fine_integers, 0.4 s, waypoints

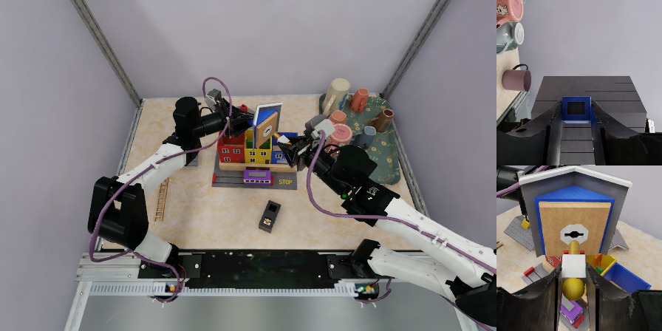R 270 -57 321, 76 64 1, 64 -76 -1, 22. L 365 28 302, 40 -91 -5, 6 -2 100, 24. Camera -110 21 863, 50 3 -87, 0 -100 -3
27031,-5692,32137,-18098,-6554,-18163,2180,36518,2813,30160,15805,3739,2829,2398

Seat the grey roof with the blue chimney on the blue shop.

27031,-5681,31924,-18183,-6540,-18078,0,36183,2717,31366,15596,3264,3084,0
